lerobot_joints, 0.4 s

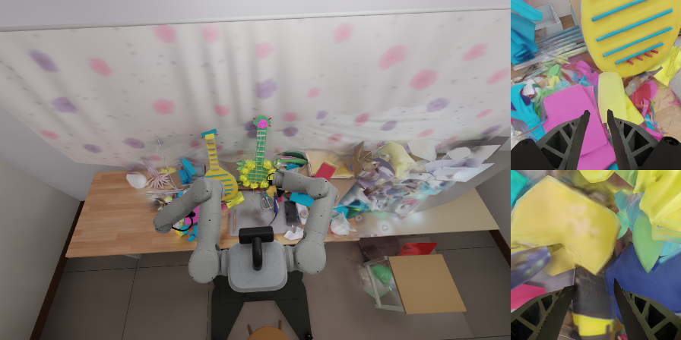R joints 9 -65 -51 -80 69 41 14, 501 -188 24, 22 -10 -97, 93 -28 24, 42. L joints 161 95 -34 -119 165 -51 -76, 360 372 160, 57 -24 -79, -38 -92 1, 23. Camera -110 0 1374, 49 -1 -87, -5 -100 -2
{"right_j1.pos": 8.5, "right_j2.pos": -65.0, "right_j3.pos": -50.8, "right_j4.pos": -80.1, "right_j5.pos": 68.8, "right_j6.pos": 40.6, "right_j7.pos": 14.2, "right_grip.pos": 51, "left_j1.pos": 161.4, "left_j2.pos": 94.9, "left_j3.pos": -34.2, "left_j4.pos": -119.3, "left_j5.pos": 164.6, "left_j6.pos": -50.6, "left_j7.pos": -76.5, "left_grip.pos": 29}

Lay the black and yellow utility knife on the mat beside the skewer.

{"right_j1.pos": 9.9, "right_j2.pos": -61.9, "right_j3.pos": -51.9, "right_j4.pos": -82.5, "right_j5.pos": 68.6, "right_j6.pos": 40.4, "right_j7.pos": 13.9, "right_grip.pos": 0, "left_j1.pos": 161.4, "left_j2.pos": 94.9, "left_j3.pos": -34.2, "left_j4.pos": -119.3, "left_j5.pos": 164.6, "left_j6.pos": -50.6, "left_j7.pos": -76.5, "left_grip.pos": 29}
